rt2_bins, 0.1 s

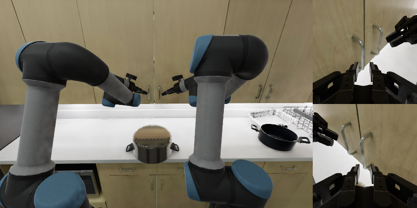R 677 -107 434, 58 64 -50, 71 -70 -8, 22. L 684 45 446, 49 -72 -49, -83 -56 0, 22. Camera -300 39 800, 91 -8 -41, -8 -100 0

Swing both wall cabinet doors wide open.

0 128 129 130 127 125 129 189 128 128 128 128 128 128 190
